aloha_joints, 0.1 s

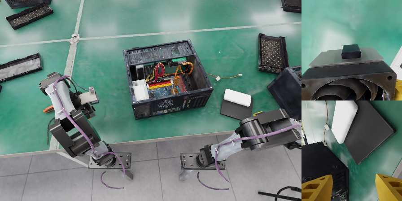R joints -82 102 67 -66 -53 -13, 171 -486 109, 78 23 -59, -57 -16 -81, 48. L joints 35 83 72 -80 9 99, 208 344 150, 8 -14 -99, -90 -44 -1, 73. Camera -164 1 876, 50 3 -86, 1 -100 -3
[0.607, 1.446, 1.254, -1.391, 0.161, 1.725, 0.79, -1.427, 1.789, 1.174, -1.149, -0.927, -0.231, 0.52]

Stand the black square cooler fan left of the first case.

[0.633, 1.492, 1.117, -1.225, 0.130, 1.767, 0.35, -1.427, 1.789, 1.174, -1.149, -0.927, -0.231, 0.52]
